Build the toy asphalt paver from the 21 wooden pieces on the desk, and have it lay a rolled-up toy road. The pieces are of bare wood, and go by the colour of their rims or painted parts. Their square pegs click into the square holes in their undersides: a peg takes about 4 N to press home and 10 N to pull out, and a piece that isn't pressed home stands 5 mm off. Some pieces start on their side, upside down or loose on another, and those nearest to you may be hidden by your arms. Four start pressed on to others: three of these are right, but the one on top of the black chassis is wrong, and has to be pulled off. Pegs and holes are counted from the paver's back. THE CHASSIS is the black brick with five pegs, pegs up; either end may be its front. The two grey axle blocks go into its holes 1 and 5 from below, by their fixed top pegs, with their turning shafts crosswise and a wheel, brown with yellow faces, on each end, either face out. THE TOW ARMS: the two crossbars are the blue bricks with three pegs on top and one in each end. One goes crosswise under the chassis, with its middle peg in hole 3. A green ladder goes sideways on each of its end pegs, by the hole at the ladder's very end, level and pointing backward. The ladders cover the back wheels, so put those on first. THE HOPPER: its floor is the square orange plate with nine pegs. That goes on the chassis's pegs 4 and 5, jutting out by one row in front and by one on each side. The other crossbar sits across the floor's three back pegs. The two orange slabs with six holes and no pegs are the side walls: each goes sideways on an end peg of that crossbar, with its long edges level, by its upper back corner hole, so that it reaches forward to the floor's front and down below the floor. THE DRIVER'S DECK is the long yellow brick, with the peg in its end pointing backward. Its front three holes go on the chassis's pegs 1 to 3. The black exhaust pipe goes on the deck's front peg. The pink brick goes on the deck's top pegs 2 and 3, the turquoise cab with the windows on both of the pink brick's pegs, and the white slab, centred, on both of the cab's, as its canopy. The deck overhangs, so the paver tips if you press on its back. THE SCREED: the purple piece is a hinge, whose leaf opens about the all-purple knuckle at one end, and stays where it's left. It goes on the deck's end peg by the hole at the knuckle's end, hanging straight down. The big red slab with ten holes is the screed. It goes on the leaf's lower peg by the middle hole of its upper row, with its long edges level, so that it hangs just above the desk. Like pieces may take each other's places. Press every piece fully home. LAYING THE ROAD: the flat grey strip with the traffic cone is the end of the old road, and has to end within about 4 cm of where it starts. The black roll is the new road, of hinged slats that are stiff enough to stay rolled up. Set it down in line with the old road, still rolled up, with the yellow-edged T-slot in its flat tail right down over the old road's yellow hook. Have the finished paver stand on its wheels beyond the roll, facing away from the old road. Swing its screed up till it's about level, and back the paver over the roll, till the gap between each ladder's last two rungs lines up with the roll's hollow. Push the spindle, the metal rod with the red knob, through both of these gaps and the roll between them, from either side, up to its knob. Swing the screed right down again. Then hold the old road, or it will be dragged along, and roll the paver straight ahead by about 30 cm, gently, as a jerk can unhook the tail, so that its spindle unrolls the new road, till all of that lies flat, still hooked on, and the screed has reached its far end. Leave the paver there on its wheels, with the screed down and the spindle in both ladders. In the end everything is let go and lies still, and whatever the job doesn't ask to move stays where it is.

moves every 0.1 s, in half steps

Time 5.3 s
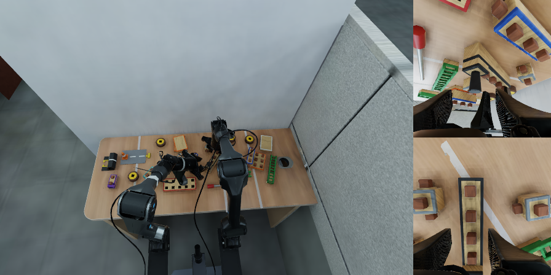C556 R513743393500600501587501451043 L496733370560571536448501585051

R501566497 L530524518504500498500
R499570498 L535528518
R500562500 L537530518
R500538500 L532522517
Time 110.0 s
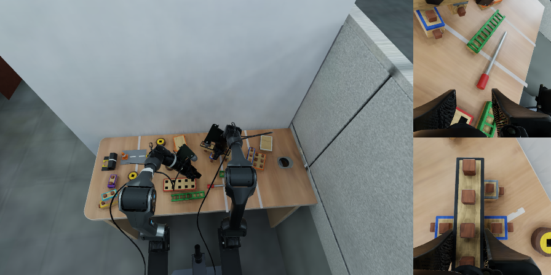C556 R512737395475595520543492590031 L489730359567575498548455425042

R507498521
R512502518
R514504517501500502490
R514504517
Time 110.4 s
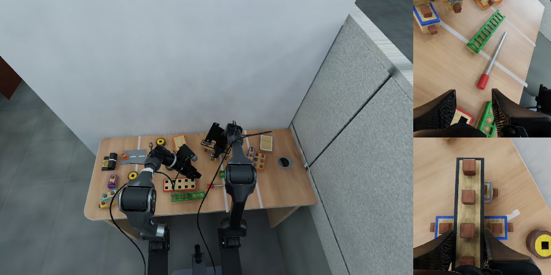C556 R513737397474594521543492590031 L489730359567575498548455425042

R514504517
R510500515
R508498511
R507496508
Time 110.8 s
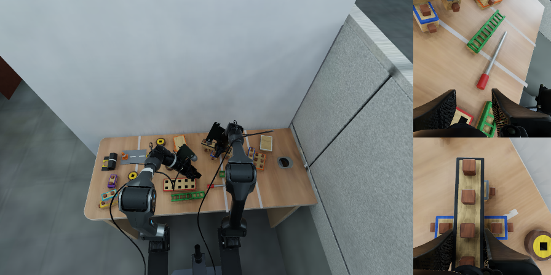C556 R514738398474594521542492590031 L489730359567575498548455425042

R507496508
R506496506
R506496506
R505498504
hold
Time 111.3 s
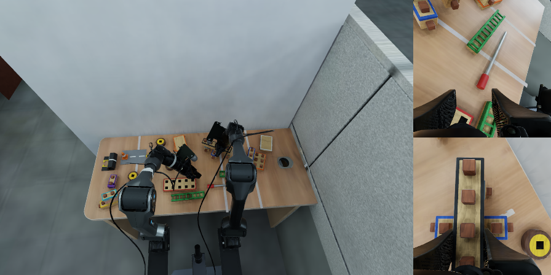C556 R514738399474594522543491590031 L489730359567575498548455425042

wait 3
R499504498
R499508498498498501490
R503514496
R503520494496498500490
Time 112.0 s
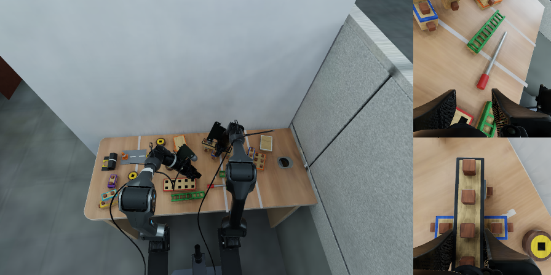C556 R515739399473594521542492590031 L489730359567575498548455425042

R503516494
R503512494
R504508495
R507508496
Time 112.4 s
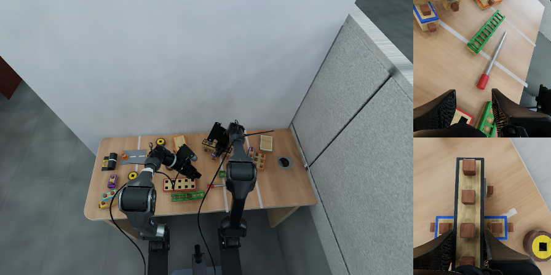C556 R515740399473594520542493591031 L489730359567575499548455425042

R510508497
R512508498
R512508498
R513508500
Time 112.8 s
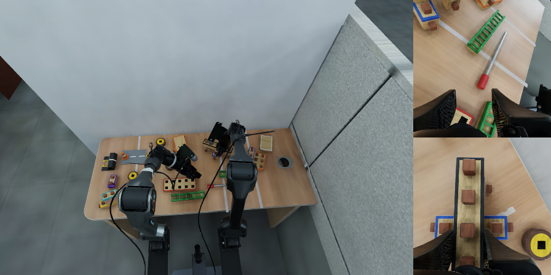C556 R516740400473594520542493591031 L489730359567575499548455425042

R513508500
R514508501
R512512500496500505490
R506514499495500512490
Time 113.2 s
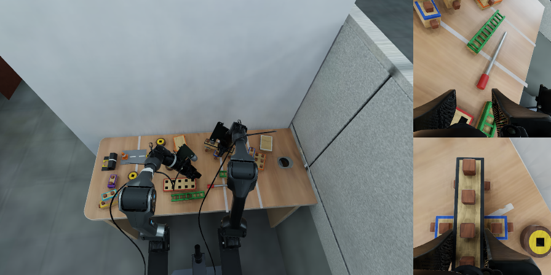C556 R518741400471594520542494590031 L489730359567575499548455425042

R500512500494500519490
R491510500495500523490
R491506500496500518490
R493502499499500510490
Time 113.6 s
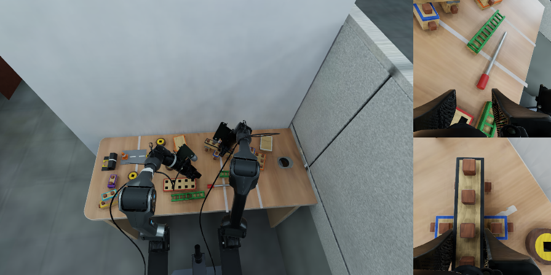C556 R518742401462591518543500590031 L489730359567575499548455425042

R495500498
R496500497
R496500497
R498500496
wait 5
R506526485489496492490
R512552473480494484490
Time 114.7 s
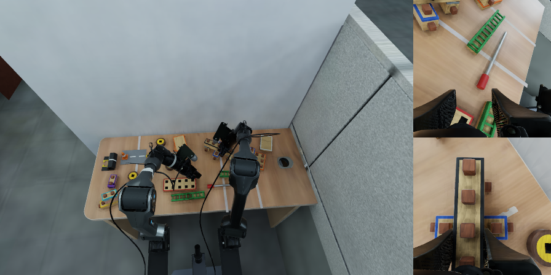C556 R517742401461591517543501590031 L489730359567575498548455425042

R519566460474492478490
R525576450469490472490
R524570455471490477490
R522566456473492483490
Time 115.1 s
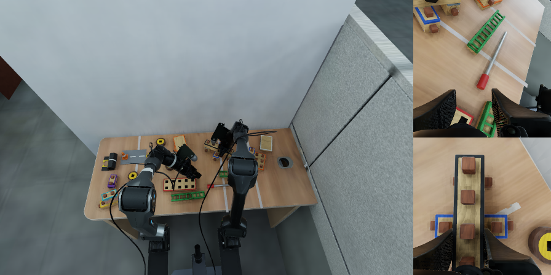C556 R518744400469594514542500591032 L489730359567575498548455425042

R519566455474494489490
R517566456475494491490
R507528483490498499490
R493490508505504509490
R494494506502502508490
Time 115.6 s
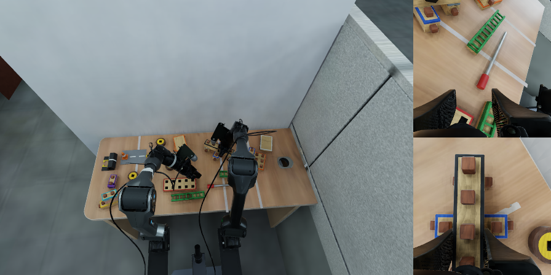C556 R518743400468594514542501591031 L489730359567575498548455425042

R497500504
hold
hold
hold
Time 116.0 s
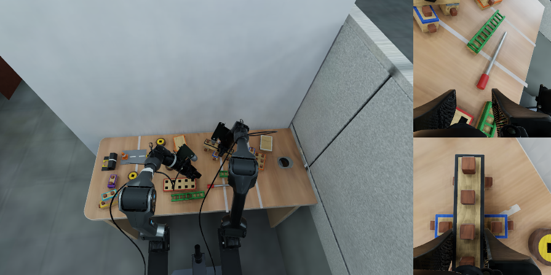C556 R517743400466593514542501591031 L489730359567575498548455425042

hold
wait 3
R500482500 L482504517500492504540
R500460500 L465508535503484510540
R485442494492522514490 L432514567505470518531
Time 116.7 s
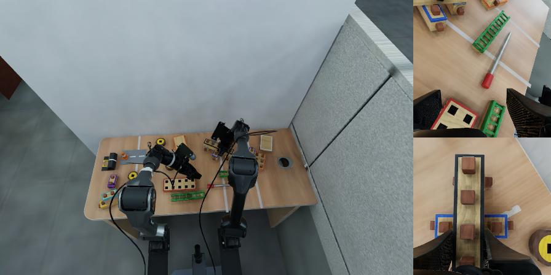C556 R517741400465593513542504590031 L486731361565576501552457426080

R470428491484544529490 L406520592508460523512
R455432488476564543490 L390524608508452527500
R445440487472576554490 L386524612509450529500
R440448487470582557490 L385524610510448531500
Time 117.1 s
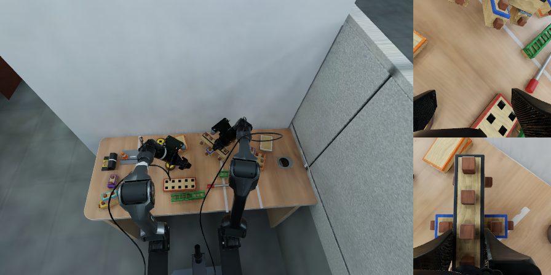C556 R512734399453587514563523574031 L472733375553583516571466438087

R439454483466584559490 L385524610510448531500
R440458485466584559490 L385522610512448530500
R441458489466584559490 L381520612512448530500
R451462494474572548490 L381518612512448530500
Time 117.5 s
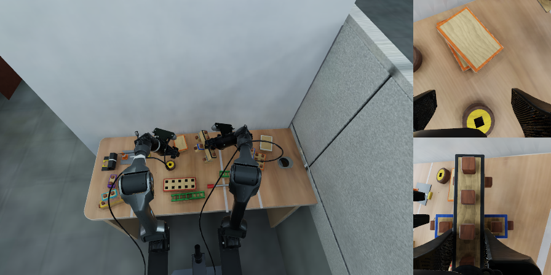C556 R501729395434571525575561526031 L452738394530590532591483462087

R461466496481560540490 L381516612512448530500
R477474499490536524490 L399512596512458526500
R487482500497518511490 L418508576511466519500
R493486499502506504490 L451502547508480511500
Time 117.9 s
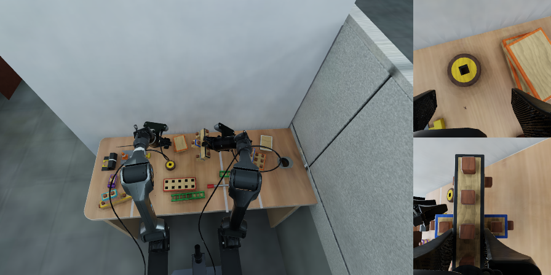C556 R499726395431564534570571506031 L438741407510591539598496483087

R495488498 L473498526507488508500
R495488498 L488494516506494503500
R495490498 L493494513506498503500
R495492498 L495492512506498503500
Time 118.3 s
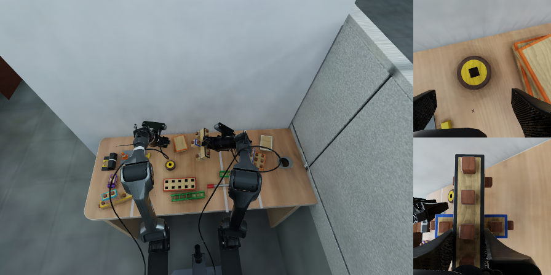C556 R498725395431564535570571506031 L436742408508592540599498486087

R497494499 L495492512506498503500
L496494509
L499496507
L500496504
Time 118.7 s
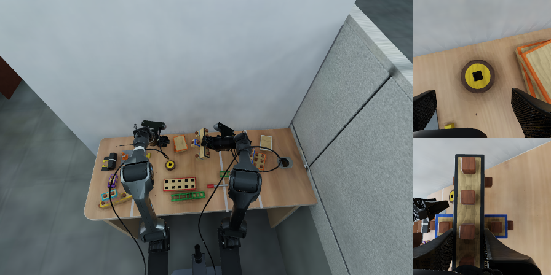C556 R498725395431564535570571507031 L435741409506591542599499487087

hold
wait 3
L503506505
L505512509
L508526519
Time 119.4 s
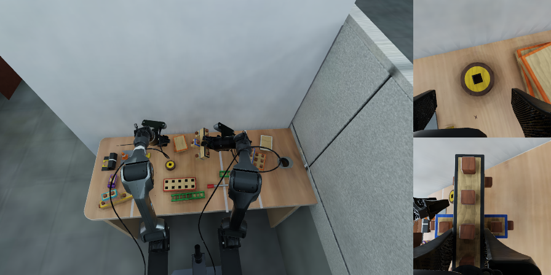C556 R498725395431564535570571506031 L435742411506591542599500487087

L509536525
L506544528
L504546525
L502540520
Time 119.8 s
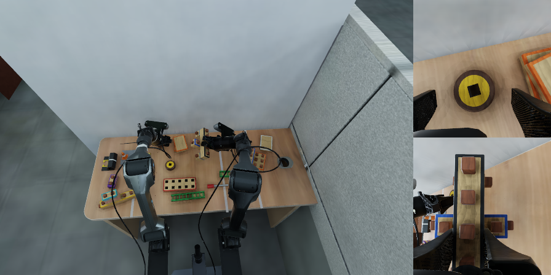C556 R498725395431564535570571506031 L436749414506591542599500487087

L501530515
L501518511
L501508506
L502502504
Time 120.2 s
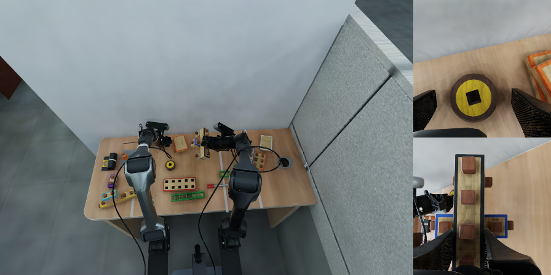C556 R498725395431564535570571506031 L436752416506591542599500487087

hold
hold
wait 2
L502502499499500498460
L500502500499500498460
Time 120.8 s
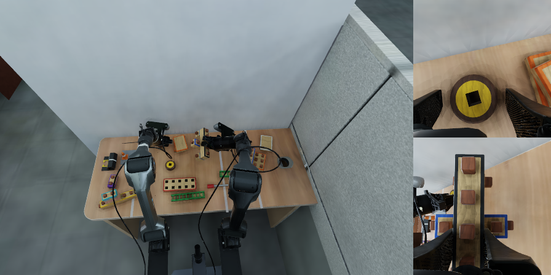C556 R498725395431564535570571506031 L436752416506591542599500487064

L500500500499500498460
L499500498500502500460
L499500498500500500460
L499502498500500500460
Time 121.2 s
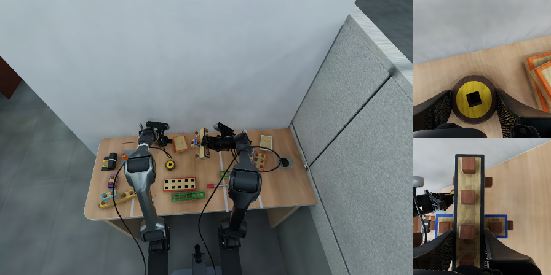C556 R498725395431564535570571506031 L437752416506591542599500487051

L499502498500500500460
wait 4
L498478496
L501454497
L523434467501502486490
L544418439504502473490
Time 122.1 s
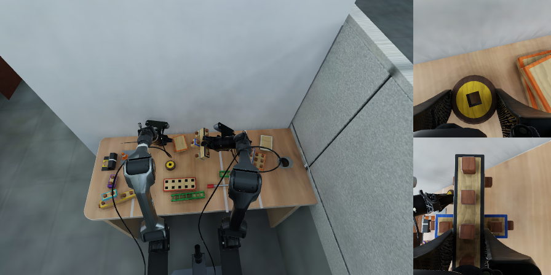C556 R498725395431564535570571506031 L439746414510590542599496486051

L567422414506506460490
L577436399505506454490
L585446392506508451490
L588446393505508450490
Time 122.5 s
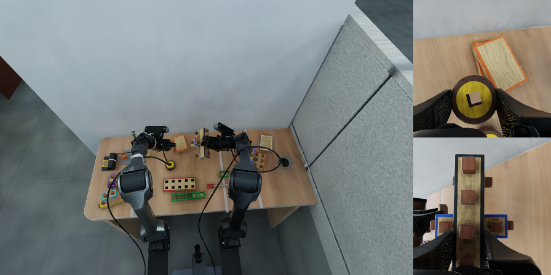C556 R498725395431564535570571506031 L450735398531583545595473484051

L589442395505508450490
L589440395506508449490
L589440392506508449490
L589440392506510449490
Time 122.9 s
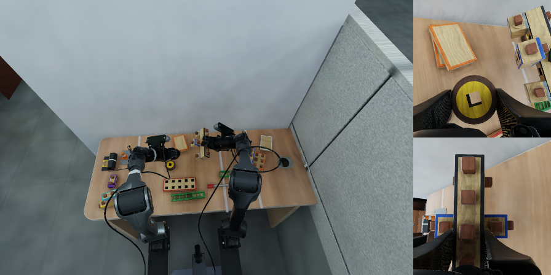C556 R498725395431564535570571506031 L462727382553570548584450481051

L592448398507510451490
L597454402508510452490
L584484436505508468490
L571510468504506482490
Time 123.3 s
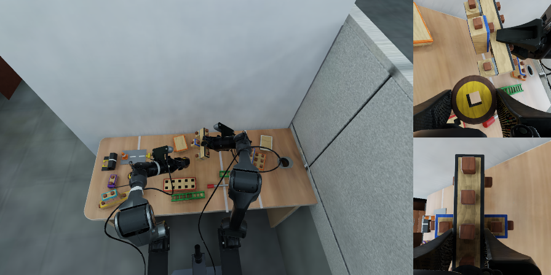C556 R498725395431564535570571506031 L474722369567557549572434478051

L546514489502504492490
L523508497
L511502499
L508502498
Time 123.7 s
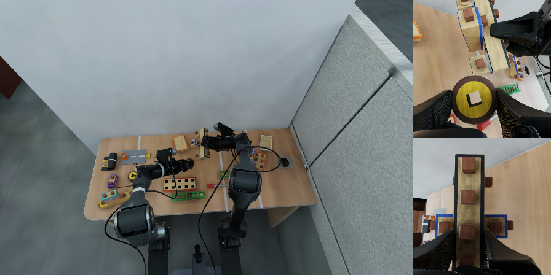C556 R498725395431564535570571506031 L478724368568554549570433477051

L509502495
L507502496
L505500497
L504500498
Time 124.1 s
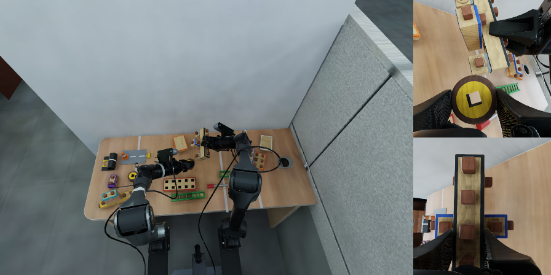C556 R498725395431564535570571506031 L479724368569554549570432477051

hold
hold
L504498498
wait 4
L503496514500502500490
L508494527500504500490
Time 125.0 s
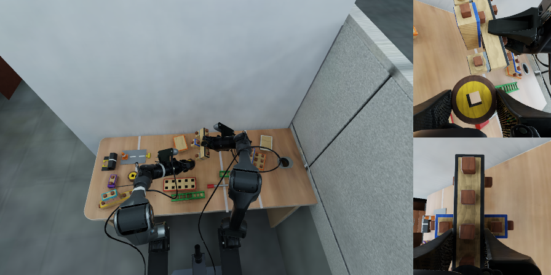C556 R498725395431564535570571506031 L480724368570554547569432476051

L510490540499506503490
L509486545500506504490
L507488542500504504490
L503492535
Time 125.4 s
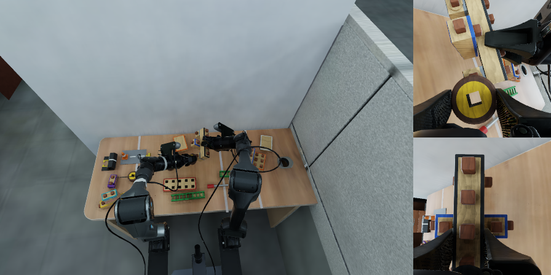C556 R498725395431564535570571506031 L482723374571554544568432474051

L502494529500504504490
L499496523
L502500520
L505502518
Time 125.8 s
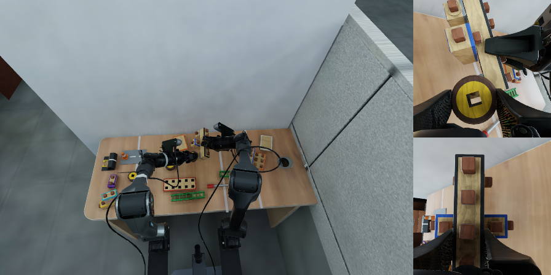C556 R498725395431564535570571506031 L483723377572555543568432474051

L506502519
L504500520502500504490
L499498519
L497498515
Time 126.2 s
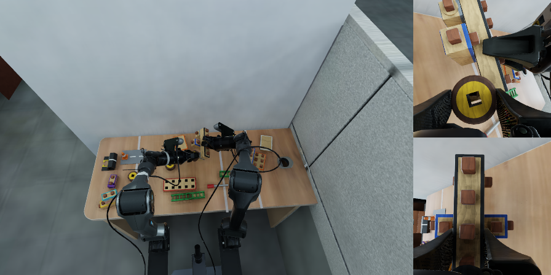C556 R498725395432564536570571506031 L485723378572555541568432472051

L495500512
L494500510
L494500510
L494500510
L495500507
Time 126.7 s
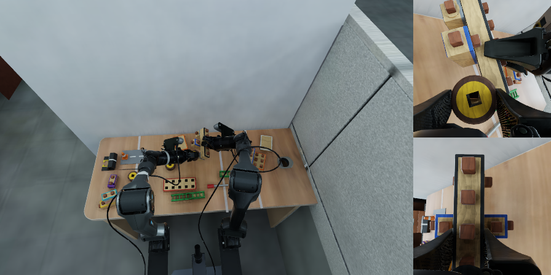C556 R498725395432564535570571506031 L484723379572556542568432473051

L497500506
hold
hold
hold
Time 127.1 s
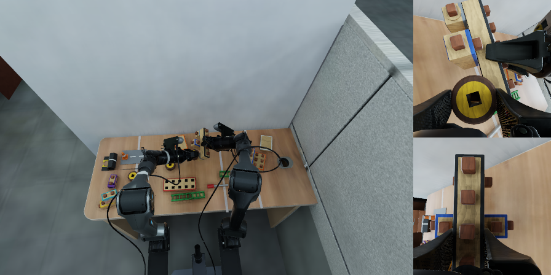C556 R498725395431564535570571506031 L484723380571556543569433473051

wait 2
L499498498
L497498499501500502490
L500500500
L503502501
L507504501
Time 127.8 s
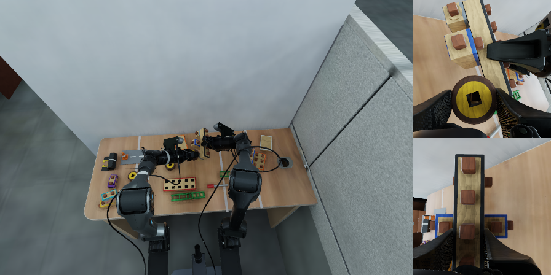C556 R498725395431564535570571506031 L484723380571556543570433473051

L509506500
L509504500
L508504498
L507504496
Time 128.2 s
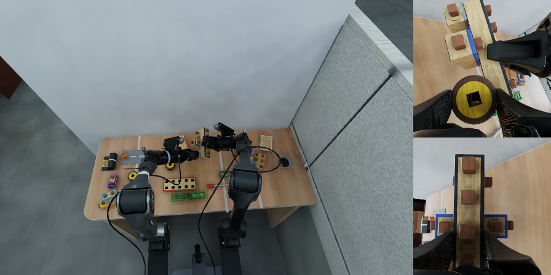C556 R499725395432564536570571506031 L484723380570557544570434473051

R496500497 L505504497
L504504495
L504504495
L504504495
L504504495
L504504495
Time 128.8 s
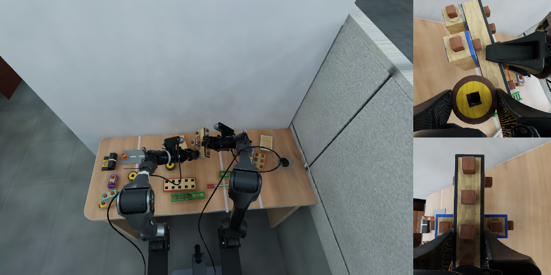C556 R498725395432564536570571506031 L485723381570556544570434472051

L502506495
L502504495
L503504496
L503504496
L501502497
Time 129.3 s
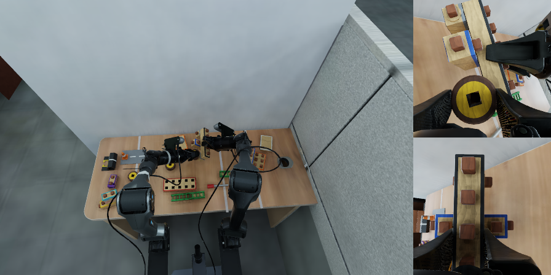C556 R498725395432564536570571507031 L485723380570556544570434473051

hold
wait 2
L496496497
L492492498
L489490497
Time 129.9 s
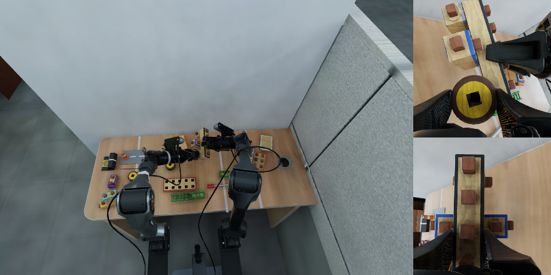C556 R498725395432564535570571507031 L485724380570556543570434473051

L486488496502500499490
L490488499
R504498503 L491488500
R505498504 L493488499
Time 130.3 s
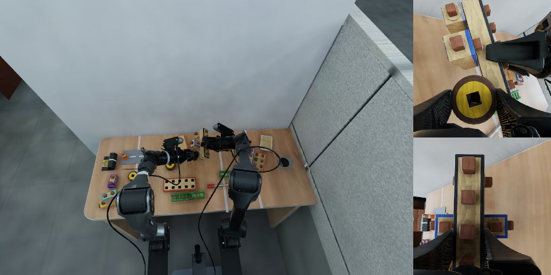C556 R498725395431564535570571507031 L484723380571556543569433474051

R505498504 L493488499
R504500503 L494490501
R505500504 L494490501
R504500503 L496490500
R504500503 L496492500
R504502503 L498494501
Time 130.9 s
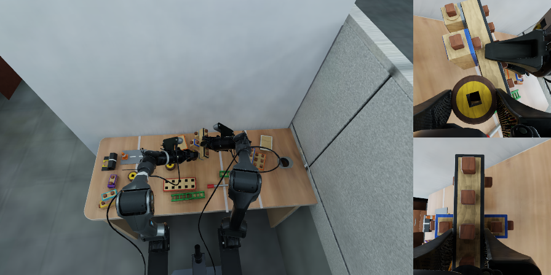C556 R497725395431563535569572506031 L483723379571556543569433473051

R504502503 L499496503
R504502503 L497498504
L497498504
L499498503
hold
hold
L499498503
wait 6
L499500503
L499502503
hold
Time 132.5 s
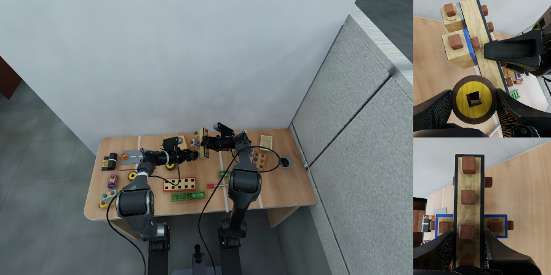C556 R498725395431564535570572507031 L483722379571556543569433472051

hold
L501506502
L505508502
L507510501
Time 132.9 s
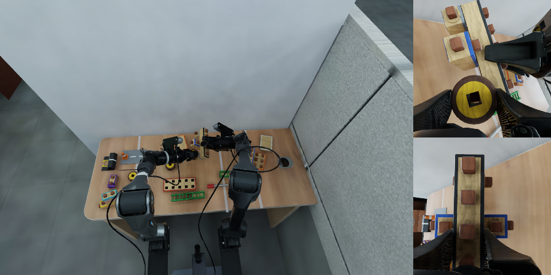C556 R498725395431564535570572507031 L483722380571555544569434472051

L509514500
L510514497
L507512496
L505510497
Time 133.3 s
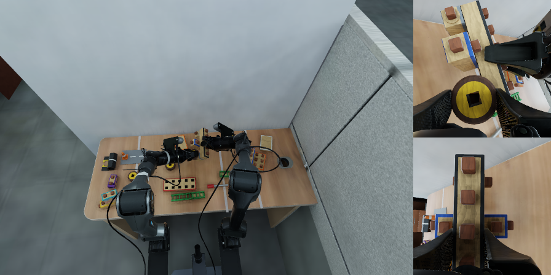C556 R498725395431564535570572507031 L484723380570555545570434472051

L504510495
L504510495
L504510495
L505510497
L504508498
L503506496
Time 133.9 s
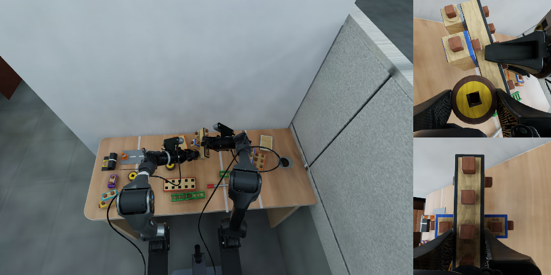C556 R498725395432564535570571507031 L484723380571555544569434472051

L501504497
L501502497
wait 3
L496496497501500502490
L492492498
L489490497
L486490496500500500490
